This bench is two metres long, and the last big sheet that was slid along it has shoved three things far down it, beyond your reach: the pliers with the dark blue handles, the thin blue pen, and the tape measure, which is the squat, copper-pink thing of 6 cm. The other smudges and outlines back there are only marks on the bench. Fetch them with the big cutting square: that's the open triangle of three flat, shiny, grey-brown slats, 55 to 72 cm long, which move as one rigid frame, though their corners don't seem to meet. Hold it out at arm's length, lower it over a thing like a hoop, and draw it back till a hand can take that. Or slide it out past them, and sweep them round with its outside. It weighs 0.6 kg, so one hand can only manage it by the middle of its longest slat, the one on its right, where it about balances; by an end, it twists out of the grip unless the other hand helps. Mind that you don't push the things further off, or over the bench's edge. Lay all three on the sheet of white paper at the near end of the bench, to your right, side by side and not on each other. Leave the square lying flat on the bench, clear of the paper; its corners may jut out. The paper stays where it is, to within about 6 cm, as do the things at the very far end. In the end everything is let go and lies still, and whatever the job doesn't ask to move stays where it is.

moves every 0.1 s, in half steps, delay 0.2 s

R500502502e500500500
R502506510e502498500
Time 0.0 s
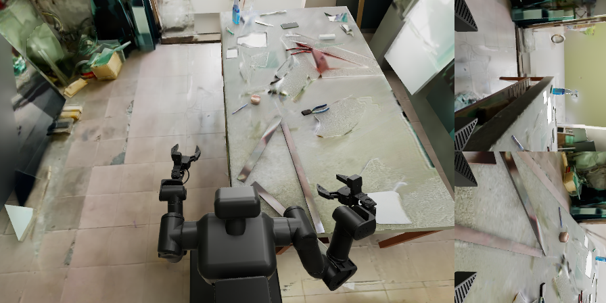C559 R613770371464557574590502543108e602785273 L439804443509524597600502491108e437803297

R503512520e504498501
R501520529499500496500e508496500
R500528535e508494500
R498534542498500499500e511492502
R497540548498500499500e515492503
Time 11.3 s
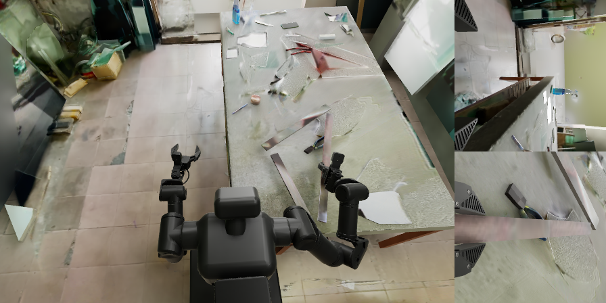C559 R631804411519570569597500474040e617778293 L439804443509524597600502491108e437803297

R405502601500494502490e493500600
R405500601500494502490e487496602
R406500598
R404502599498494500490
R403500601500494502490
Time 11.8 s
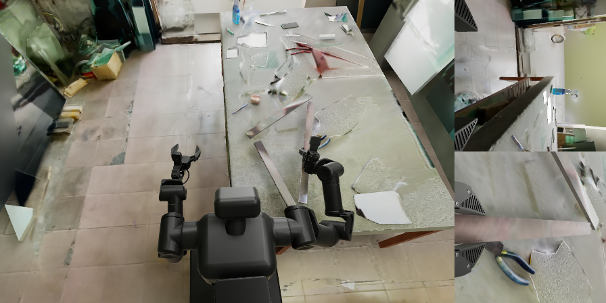C559 R609804436517570570597500477040e613779318 L439804443509524597600502491108e437803297

R405498601500496502490
R404496599500496502490
R400496600500494500490
R402496599
R400496598500494500490
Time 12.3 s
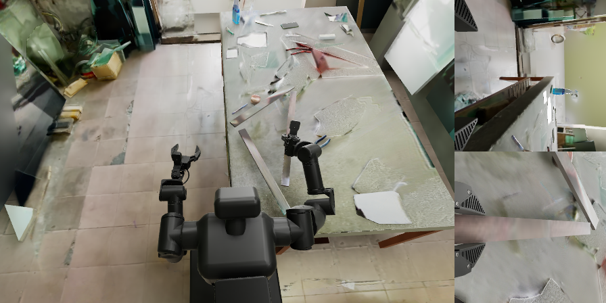C559 R586805460514570570598500480040e599776342 L439804443509524597600502491108e437803297

R400496598
R405496594
R410496589500496500490
R429494566
R451494545
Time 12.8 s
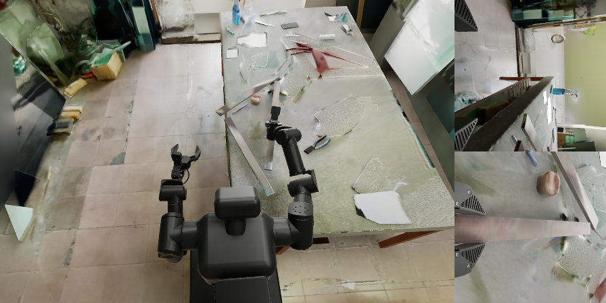C559 R564805485512570571599501483040e582767360 L439804443509524597600502491108e437803297

R478496522
R489498505
R494500499
R496502499
R496502499
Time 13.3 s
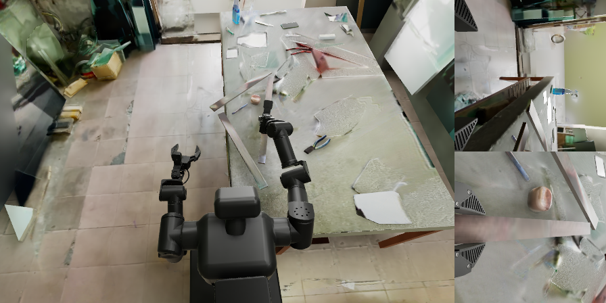C559 R558805490511570571599500484040e574760366 L439804443509524597600502491108e437803297

R496502499
R496500499
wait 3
R498520500
R498542500500498500490
R499568496500498500490
R501582494502498500490
R501578494
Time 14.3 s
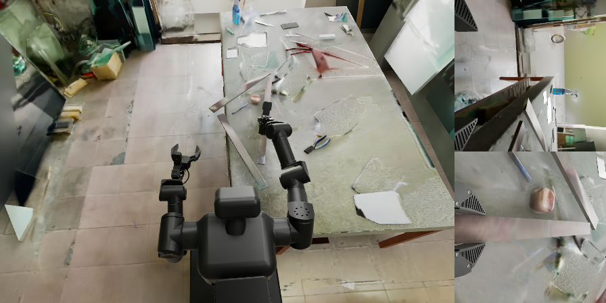C559 R557811491510569572599501485040e574762366 L439804443509524597600502491108e437803297

R499570494
R504546491
R507528484498498500490
R520514464498494500490
R532508445498492500490
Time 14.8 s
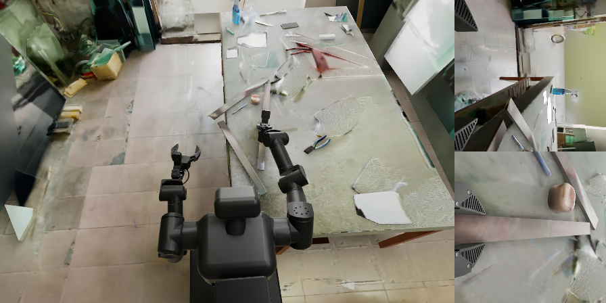C559 R558824489510569572599501486040e576767361 L439804443509524597600502491108e437803297

R545508428498490500490e591538441
R549508421498488500490e597532434
R552508416499486496490
R550508414498486499490
R550508414498486499490
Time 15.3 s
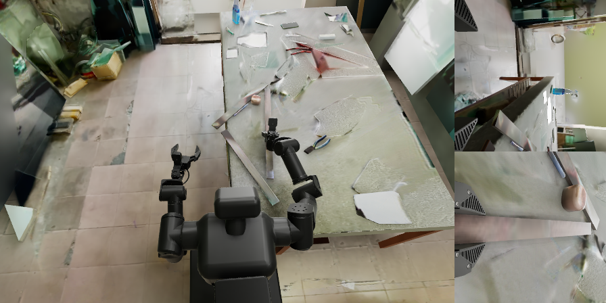C559 R566824472502569572600501497040e593774349 L439804443509524597600502491108e437803297

R554508415498488499490
R554508415498488499490
R554506415498488499490
R552506414498486499490
R550506414498486499490e565472417
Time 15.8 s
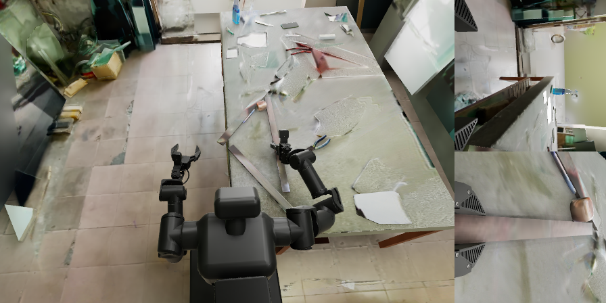C559 R577824452493570571600501509040e613773331 L439804443509524597600502491108e437803297

R552508414498488499490e560464416
R552508414498488499490
R552508414498488499490
R551508412498488499490
R551508410497486497490
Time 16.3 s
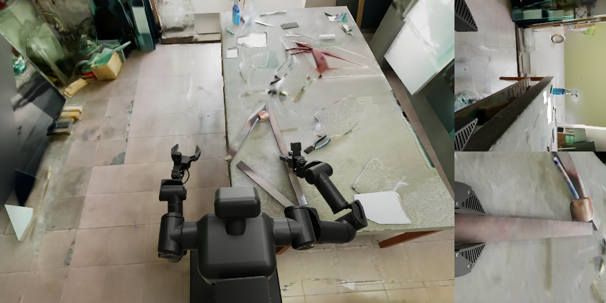C559 R588824432484570569598502521040e628763311 L439804443509524597600502491108e437803297

R551510410497486497490
R547510413496488499490
R548510415496490499490
R540508435496494499490
R530508452496496499490
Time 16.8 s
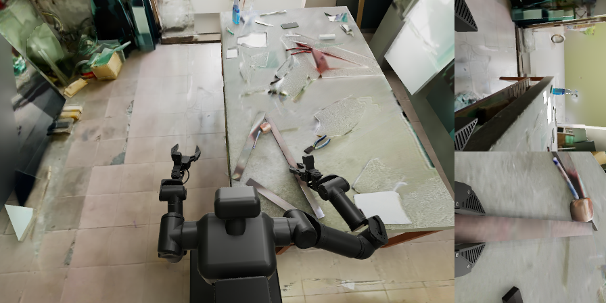C559 R598824412475570567594501534040e634752292 L439804443509524597600502491108e437803297

R517506475
R507506488
R505504495
R505504497
R503504497
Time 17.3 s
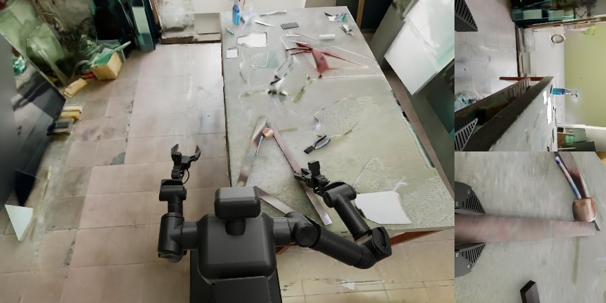C559 R601824406474571565593501536040e633751284 L439804443509524597600502491108e437803297

R503502497
R503502497
R503502497
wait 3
R501486512502500500490
R499468523504502499490
R490452554504508501490
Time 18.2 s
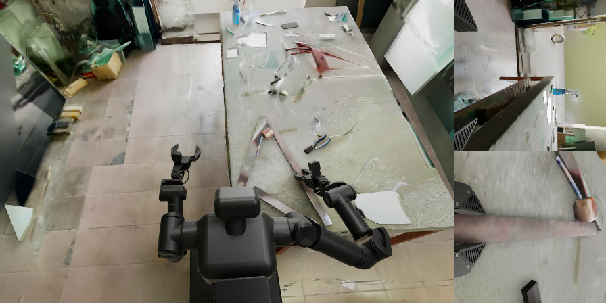C559 R602825406474572565593501536040e634751287 L439804443509524597600502491108e437803297

R480446579504512501490
R473458603506514501490
R469478612504516501490
R475496603502514500490
R480502591501510498490
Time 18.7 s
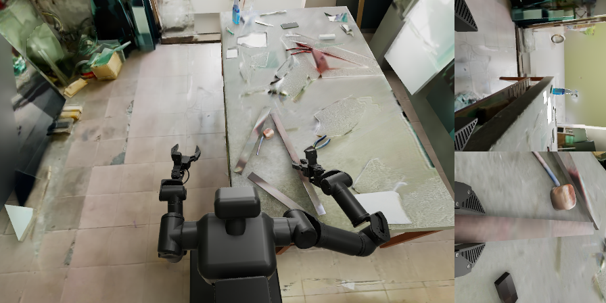C559 R598817425483571568597502523040e635750301 L439804443509524597600502491108e437803297

R488522560502506500490
R483532541
R488530517500502502490
R495522505
R499508504500500500521
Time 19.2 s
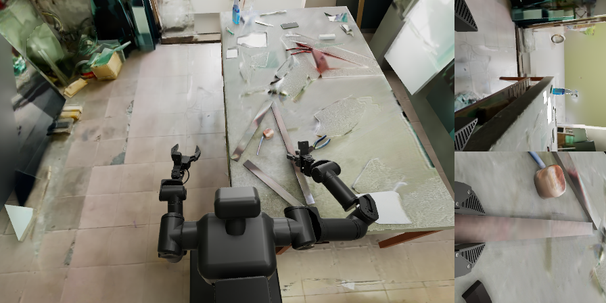C559 R595824437487571569598501518040e633753316 L439804443509524597600502491108e437803297

R500504502500500500521
R500504500500500500519
R499506496500500500509
R499506496
R499506496
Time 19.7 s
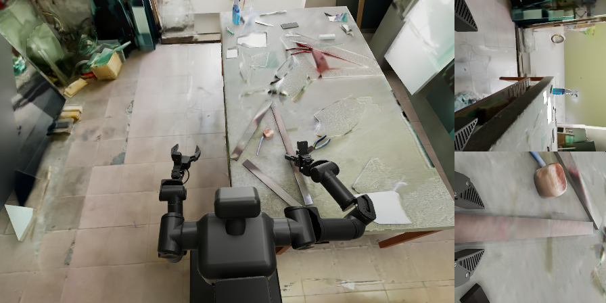C559 R595825438487570570598501518059e632755317 L439804443509524597600502491108e437803297

R500504498
R500504498
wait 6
R500480500
R500462500
R495442505502502500483
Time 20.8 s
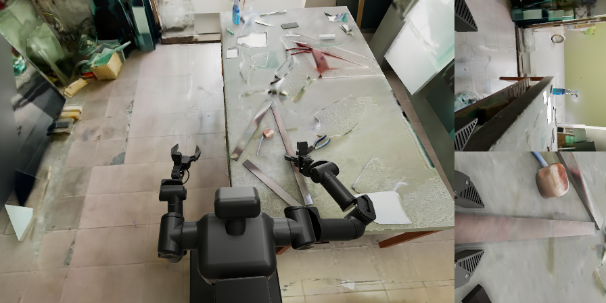C559 R595825437487571569598501518060e632755317 L439804443509524597600502491108e437803297

R487440507501504498483
R461458517502510500487
R440474524502514501495
R398494528501520504500
R380494539502528501500
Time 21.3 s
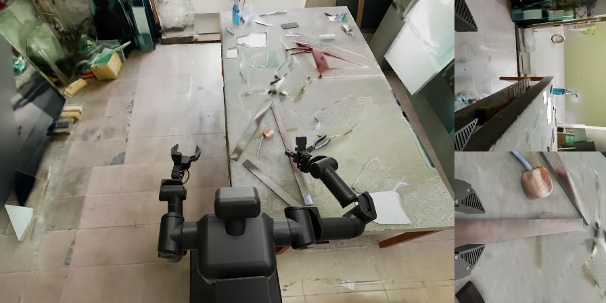C559 R590816439493571570600500510044e627759322 L439804443509524597600502491108e437803297

R356498542501528504500
R354498545501530504500
R370498541503526503500e358566567
R385498533503522503500e368544552
R421500523501518504500
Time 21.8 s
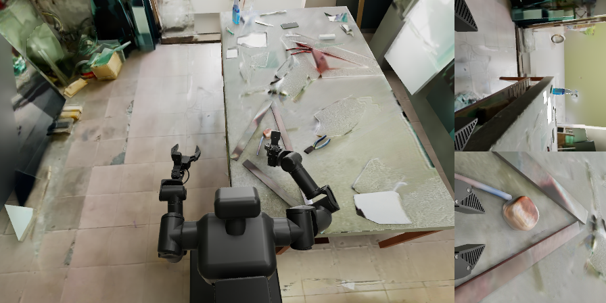C559 R560816449513570570598499482044e602778337 L439804443509524597600502491108e437803297

R442498516500512502500
R478498509
R491498504
R503496503
R502496501
